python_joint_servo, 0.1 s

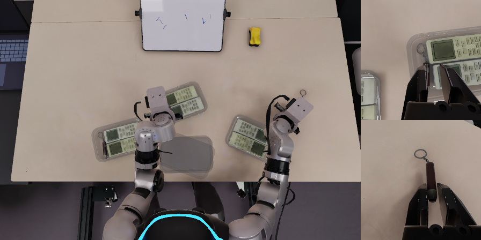R joints -34 -33 -13 20 50 40 -44, 353 -380 33, 57 -62 -54, -71 -70 5, 11. L joints -54 -8 11 4 -71 78 90, 358 51 73, 56 7 -82, 19 -98 5, 18. Camera 153 -13 846, 21 1 -98, -2 -100 -2
right.servo_j([-0.589, -0.569, -0.221, 0.349, 0.873, 0.699, -0.761])
right.gripper.move(0.011)
left.servo_j([-0.945, -0.138, 0.197, 0.070, -1.246, 1.359, 1.565])
left.gripper.move(0.018)

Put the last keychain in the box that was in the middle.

right.servo_j([-0.447, -0.550, -0.320, -0.018, 1.023, 0.847, -0.918])
right.gripper.move(0.000)
left.gripper.move(0.017)
